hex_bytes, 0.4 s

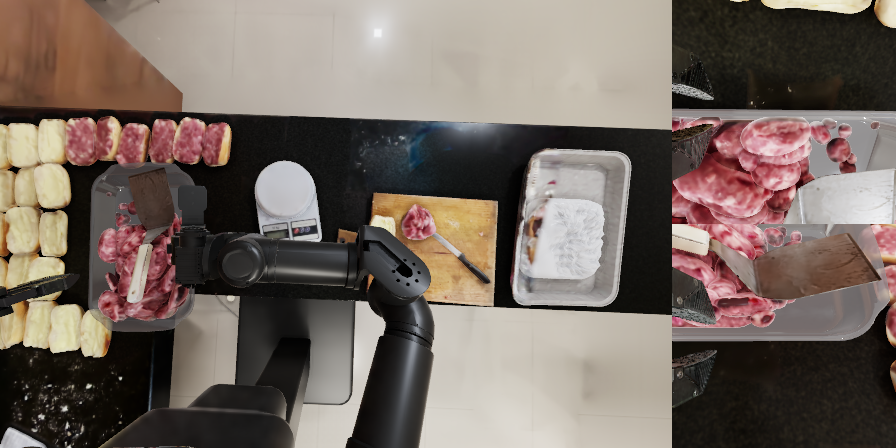R -356 720 -3, -44 89 11, 90 44 2, 26. L -647 716 -93, 42 87 25, 90 -44 2, 24. Camera 803, 0 100 5, 100 0 0

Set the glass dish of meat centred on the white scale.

7F67FC8BA7FD8067FDBFD8008018D1800800800C01
